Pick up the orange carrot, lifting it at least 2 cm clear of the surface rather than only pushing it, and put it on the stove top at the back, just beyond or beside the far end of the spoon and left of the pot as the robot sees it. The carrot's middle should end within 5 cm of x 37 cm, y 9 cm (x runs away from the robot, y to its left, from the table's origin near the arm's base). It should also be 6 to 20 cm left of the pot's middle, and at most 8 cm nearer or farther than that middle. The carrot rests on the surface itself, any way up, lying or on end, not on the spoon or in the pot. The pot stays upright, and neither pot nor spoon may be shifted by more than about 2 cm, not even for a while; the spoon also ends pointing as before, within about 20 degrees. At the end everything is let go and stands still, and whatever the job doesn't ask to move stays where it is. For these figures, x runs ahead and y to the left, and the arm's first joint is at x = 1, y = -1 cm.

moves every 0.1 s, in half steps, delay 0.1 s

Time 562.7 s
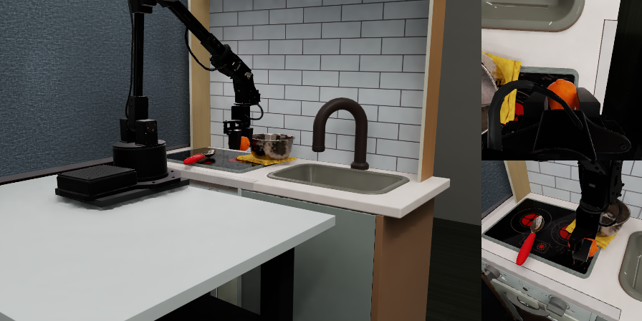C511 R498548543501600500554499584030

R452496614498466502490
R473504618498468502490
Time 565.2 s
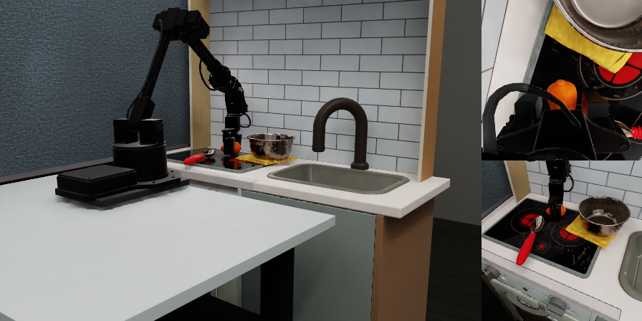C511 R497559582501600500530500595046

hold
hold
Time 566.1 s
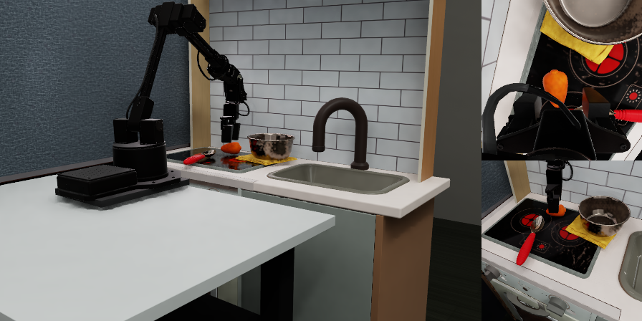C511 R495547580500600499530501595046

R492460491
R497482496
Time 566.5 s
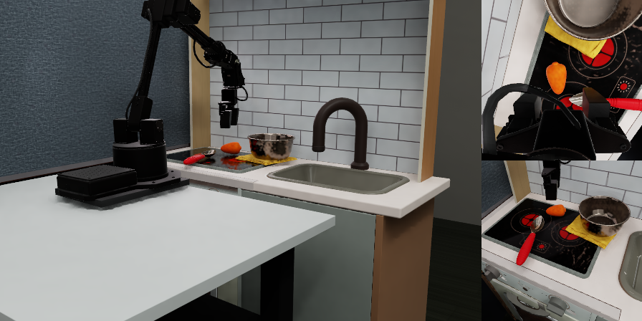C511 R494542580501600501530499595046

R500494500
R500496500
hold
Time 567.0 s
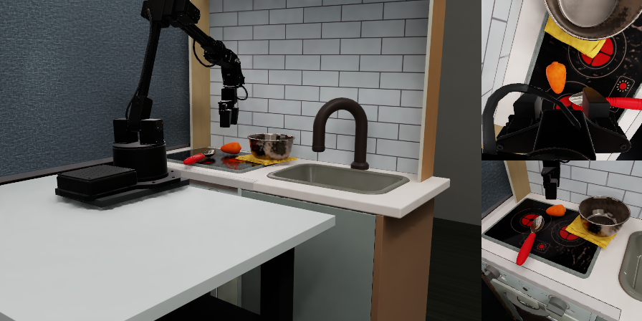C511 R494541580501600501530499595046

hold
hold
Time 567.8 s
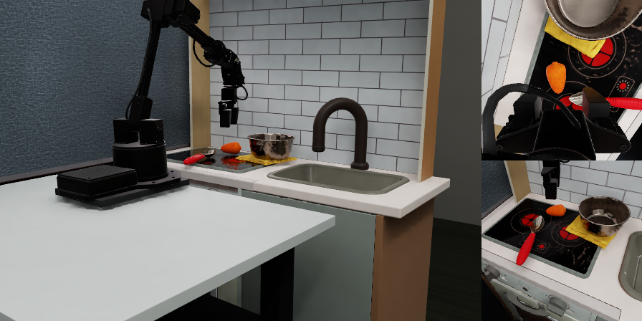C511 R494541580501600501530499595046

hold
hold
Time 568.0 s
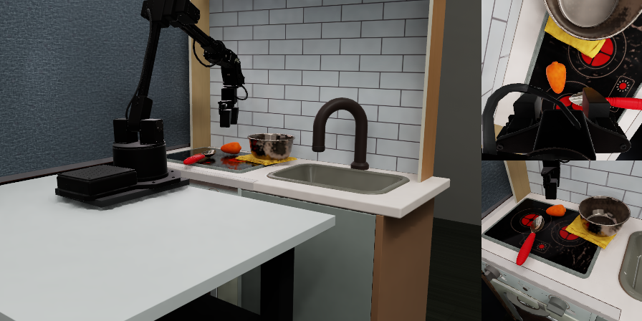C511 R494541580501600501530499595046

done
